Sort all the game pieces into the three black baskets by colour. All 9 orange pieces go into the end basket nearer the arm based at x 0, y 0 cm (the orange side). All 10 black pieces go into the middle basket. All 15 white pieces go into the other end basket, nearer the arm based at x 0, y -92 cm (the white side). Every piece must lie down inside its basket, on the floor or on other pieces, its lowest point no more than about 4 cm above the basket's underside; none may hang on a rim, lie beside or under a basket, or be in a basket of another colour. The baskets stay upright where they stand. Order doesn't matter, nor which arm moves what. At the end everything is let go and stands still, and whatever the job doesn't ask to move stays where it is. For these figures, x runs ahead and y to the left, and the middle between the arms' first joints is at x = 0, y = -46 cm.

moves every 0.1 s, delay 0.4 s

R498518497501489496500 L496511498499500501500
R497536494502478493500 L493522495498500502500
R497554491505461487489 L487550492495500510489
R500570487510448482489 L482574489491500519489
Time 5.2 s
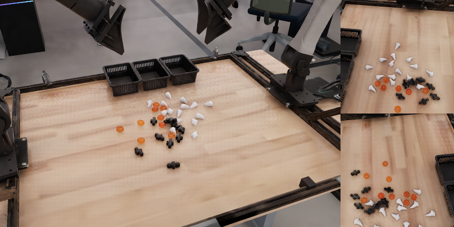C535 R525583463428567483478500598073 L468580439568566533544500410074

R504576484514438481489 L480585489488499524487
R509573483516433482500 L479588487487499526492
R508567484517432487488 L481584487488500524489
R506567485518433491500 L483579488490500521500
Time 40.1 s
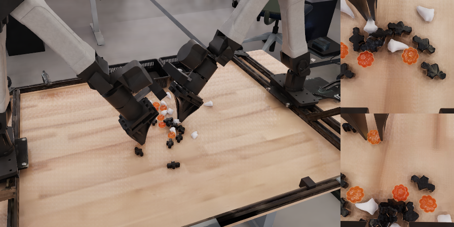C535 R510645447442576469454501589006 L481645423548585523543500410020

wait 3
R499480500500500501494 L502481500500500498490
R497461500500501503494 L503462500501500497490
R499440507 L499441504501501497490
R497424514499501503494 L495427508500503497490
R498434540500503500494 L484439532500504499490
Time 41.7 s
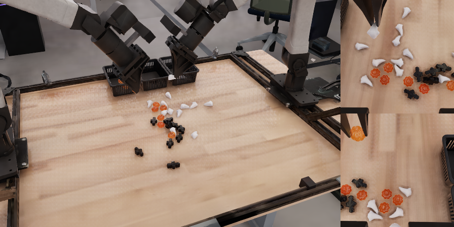C535 R507620478438576481469499595006 L476618452553581526544500410019

R505500575499505490494 L483509564498517500490
R501520564499503493494 L489534550498515500490
R497539554500502495494 L495554538499513500490
R502556526498499495494 L497567512496510501490
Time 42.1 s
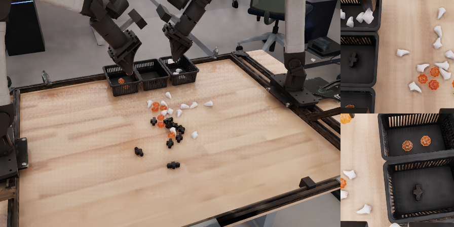C535 R506620506444582490481499598006 L468617480555581522535501406019

R502560508498497495494 L501567499496507501490
R499543499498496499494 L504547496498505500490
R497529498499497501494 L503532497500503499490
R494514500500497503515 L505517500501502498514
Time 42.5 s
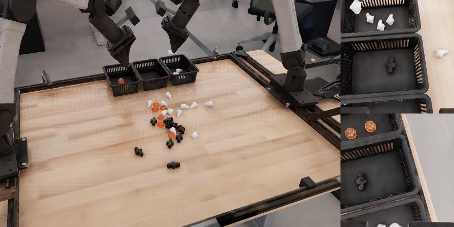C535 R506626530448585496491499600006 L463626500557581517526502404019

R494507500500498503515 L504512499501502498512
R496503499500498501515 L502509497500501499512
R499501497 L500507494
R500480498500498501500 L499486495499501500500
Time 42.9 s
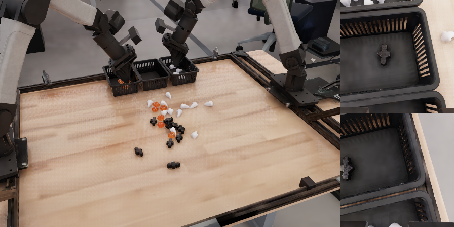C535 R507639531452587494489501599006 L463639500556582512522499402019

R499457499500498502500 L499464496501501499500
R503436494500497503500 L498441493
R505418490501496505500 L498419491502502499500
R517432464500492507500 L503430466500503501500
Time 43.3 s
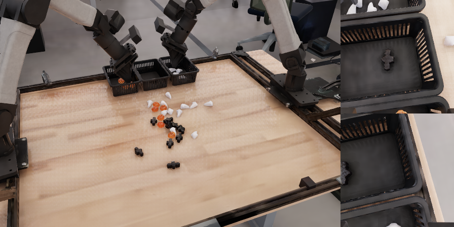C535 R506639531450586494489500599022 L464639501558580514522501402030

R529458439499488507500 L506454439497504504500
R542492417496484504507 L513489415494507506509
R544512411494482503507 L518514407493509508509
R538514418494483505509 L519524411494509508510
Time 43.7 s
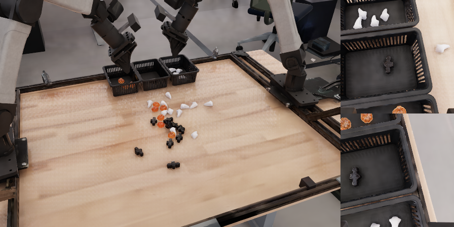C535 R506624531447585495488498599022 L464624501559580515521503402030

R532507425496485509500 L519521419497508506500
R525504428496487512506 L521518430500506503506
R521505430496489512500 L523517437501504501500
R510513445496493509500 L521523459
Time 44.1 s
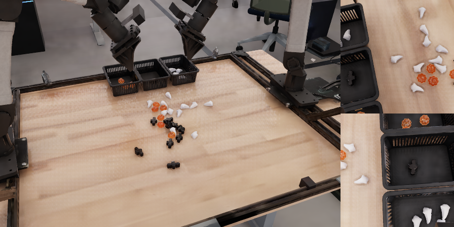C535 R520621506447583484472501596029 L471617476558582506508502400041

R500520461497497506500 L517529477502497499500
R492514483499502505500 L510521494502495498500
R490506495500504504500 L504515503502494499500
R491500501500504504500 L501511503501496500500
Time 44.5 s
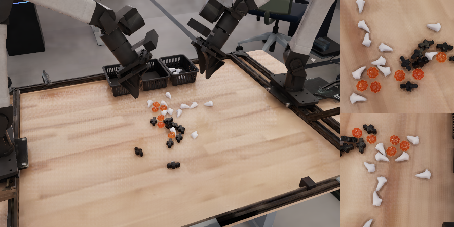C535 R532626482446579472455501589034 L478624451553585496495498400046

R494499501500502502500 L499509501500496501500
L496510500499497502500
R501502500 L495511499499497503500
R501502500 L494510498499498503500
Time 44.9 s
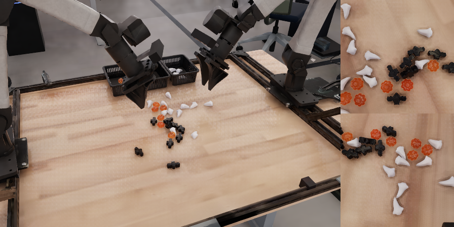C535 R532630475443577470454501589034 L482628447555584498495500400046

R501502500 L495508498499499503500
R501501499 L498504499
hold
hold
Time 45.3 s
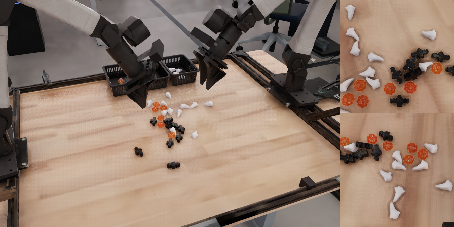C535 R531630475442576470455500589034 L483629448555583499497501400046

hold
hold
hold
hold
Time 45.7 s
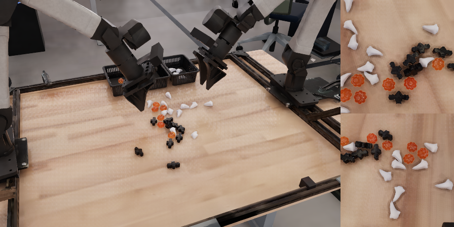C535 R531630475442576470455500589034 L482631447553585499498500400046

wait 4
R491499497500500501500 L510497501501500498500
R481497494500500503500 L519495502501500497500
R473501490500500503500 L526501502
R465502489500500505500 L527507503
R470513492500500505500 L518522501501499499500
R479524495500500504500 L509534499500500501500
R486518498500500503500 L504526499
R491508499500500504500 L501516500
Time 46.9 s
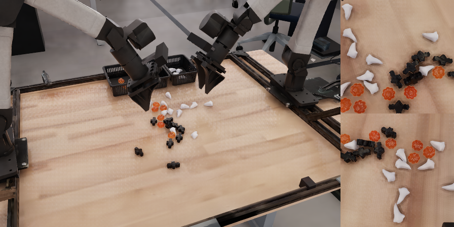C535 R529633473445578470454502589034 L486631447554584499498500400046

R492498500500500504500 L501505500
R492495500499500504500 L503500501
R495497500500500503500
R496497500
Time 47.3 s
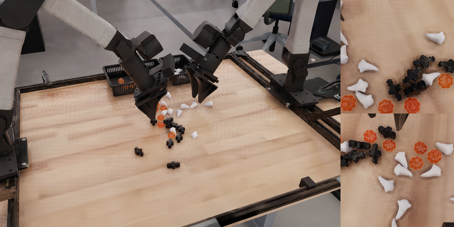C535 R524641471445578469453502588034 L489640447552585498497499400046

R497498500
R498499500 L498501499
hold
hold
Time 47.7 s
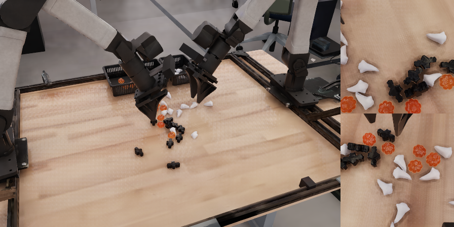C535 R523640471444577469453501588034 L490640447553585499497500400046

hold
hold
hold
R501505500 L500503500
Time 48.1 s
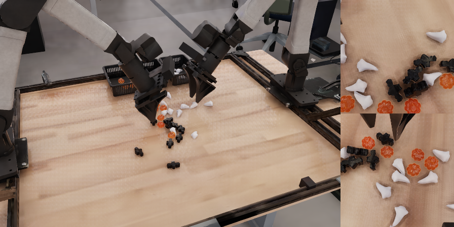C535 R522640471442576469453500588034 L489641447553585499497500400046

R501510500 L500508500
R501513500 L500510500
R501514500 L501512500
R500511500 L501512501
R499508500 L500512500
R498505500 L499511500
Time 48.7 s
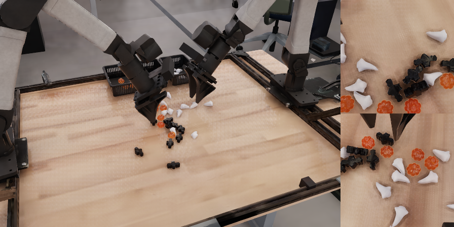C535 R522641471442576469453500588034 L489641447554584499497500400046

R498503500 L499510500
R499503500 L499508500
R500503500 L499508499
R500503500 L499508499
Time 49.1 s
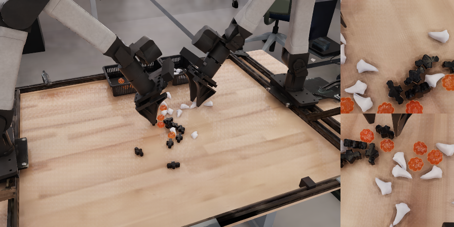C535 R523644471443576469453500588034 L490643447555584500497501400046

R501503500 L498508499
L498507499
L499504499
hold
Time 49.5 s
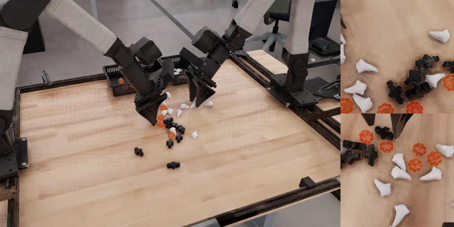C535 R522644471442576469453500588034 L490643447555584500497501400046

hold
hold
R500500500499500500466 L500500500500500500460
R500500500499500500466 L500500500500500500460
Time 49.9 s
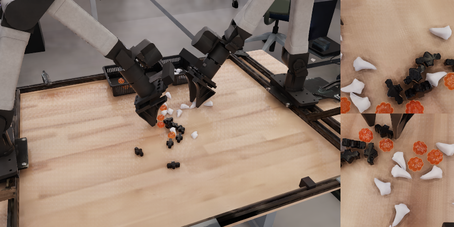C535 R522645471442576469453500588034 L490645447554584499497500400046

R500500500499500500479 L500500500500500500467
R500500500499500500486 L500500500499500500470
R500500500499500500486 L500500500499500500470
R500500500500500500486 L500500500499500500470
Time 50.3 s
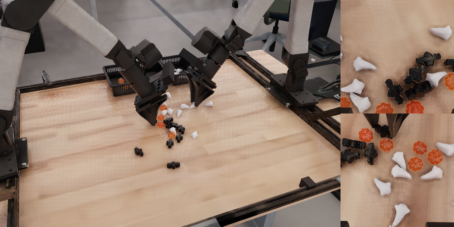C535 R522645471442576469453500588018 L490645447554584499497501400032

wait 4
L501479501500500499490
R500500500 L502459503501500497490
L499439510501499497490
L499421517502499495490
L497432543502495495490
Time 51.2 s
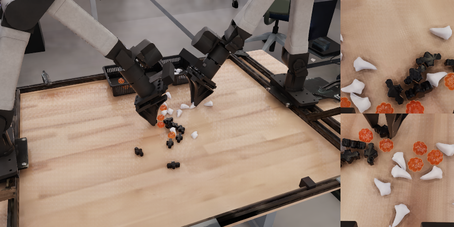C535 R522645471442576469453500588015 L490645447554584499497500400031

L492454563500492498490
L486478576499489501490
L483494578498488504490
L483499573497488504490
